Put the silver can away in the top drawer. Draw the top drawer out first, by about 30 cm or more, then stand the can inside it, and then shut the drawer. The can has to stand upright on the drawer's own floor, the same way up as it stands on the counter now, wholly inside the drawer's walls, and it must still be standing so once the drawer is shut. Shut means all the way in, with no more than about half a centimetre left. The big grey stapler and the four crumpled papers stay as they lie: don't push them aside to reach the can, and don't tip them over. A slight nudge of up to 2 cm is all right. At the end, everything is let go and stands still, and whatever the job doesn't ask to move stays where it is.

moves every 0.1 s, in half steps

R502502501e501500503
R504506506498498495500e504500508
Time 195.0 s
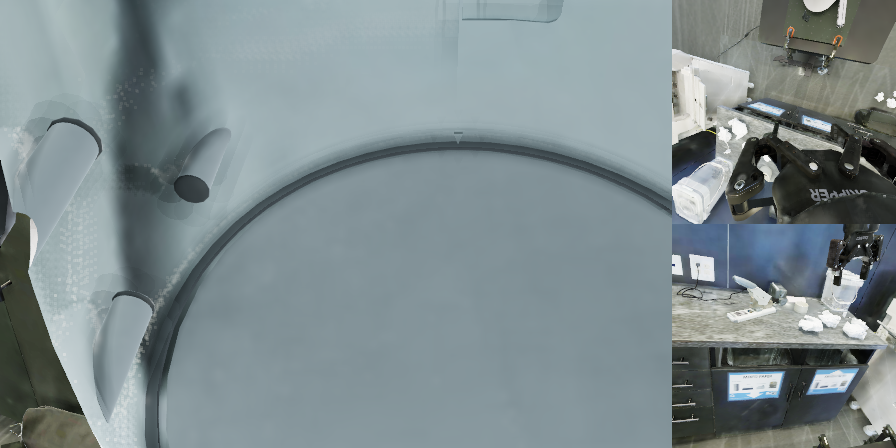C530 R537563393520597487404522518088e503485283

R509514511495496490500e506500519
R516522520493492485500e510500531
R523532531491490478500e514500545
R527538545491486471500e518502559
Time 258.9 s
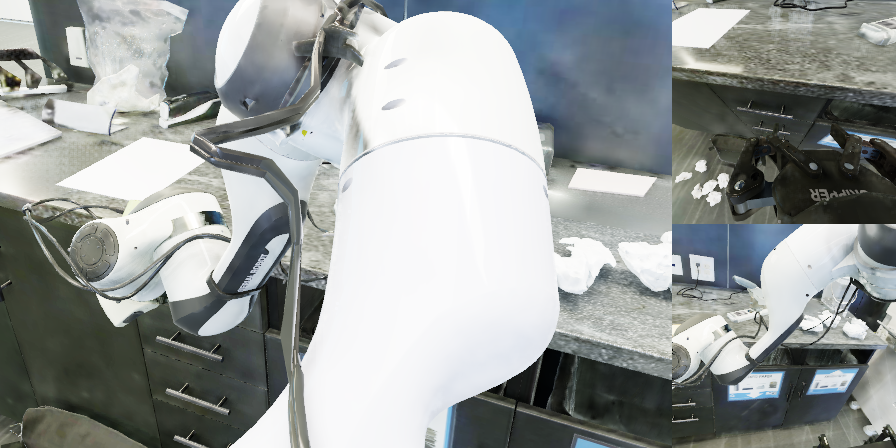C530 R447655467518566573597501475089e504538362

hold
hold
hold
hold
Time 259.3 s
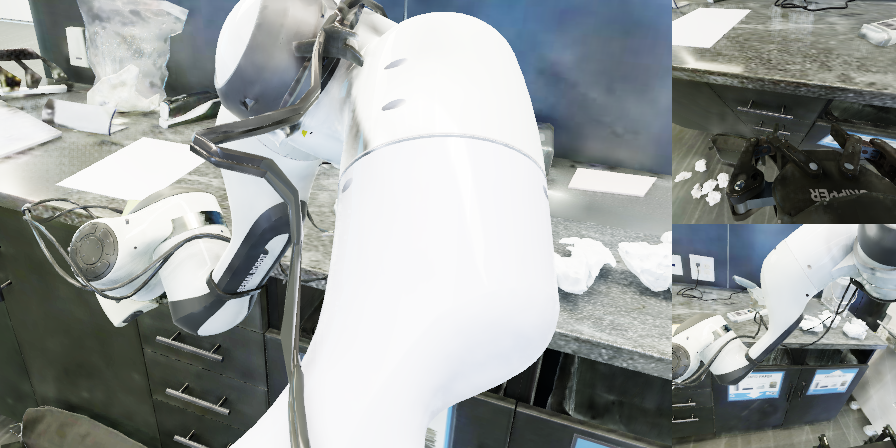C530 R446655467518566573597501475089e504538362

hold
hold
hold
hold
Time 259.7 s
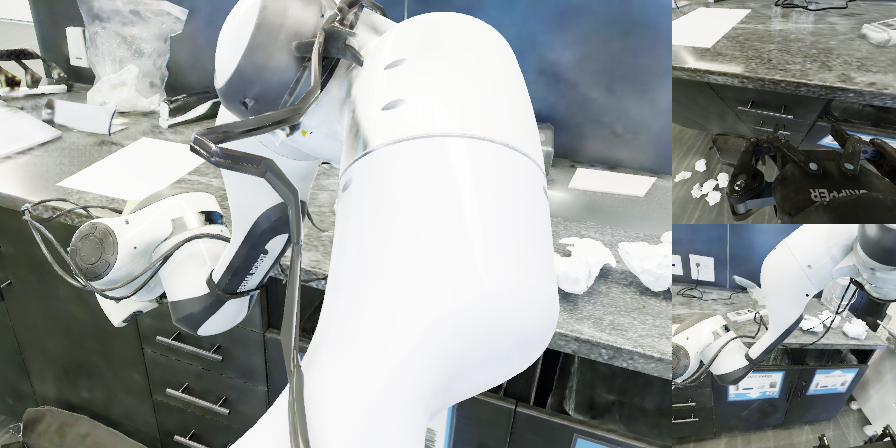C530 R446655467518566573597501475089e504538362

hold
hold
hold
hold
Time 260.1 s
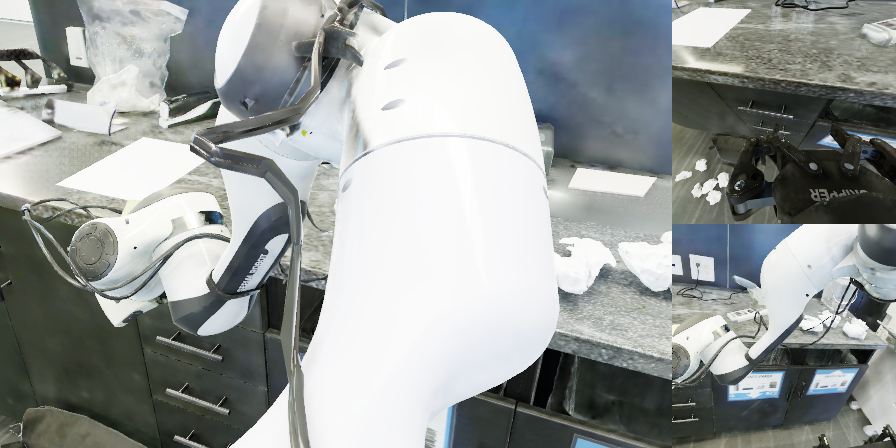C530 R446655467518566573597501475089e504538362

hold
hold
hold
hold
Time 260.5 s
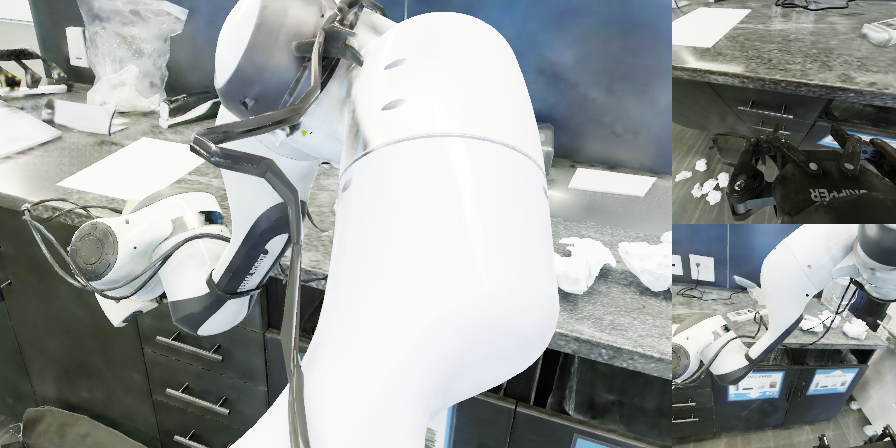C530 R446655467518566573597501475089e504538362

done
